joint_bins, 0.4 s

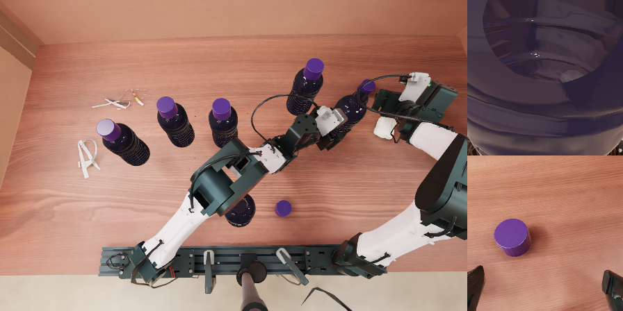R joints -26 111 60 13 -12 -9, 461 -448 90, 78 -16 -61, -21 -98 -1, 91. L joints -51 146 89 47 13 2, 389 -280 78, 43 -89 -17, -90 -44 1, 75. Camera 58 28 787, 31 1 -95, -2 -100 -2

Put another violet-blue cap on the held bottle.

133 156 170 96 115 110 255 128 128 128 128 128 128 193
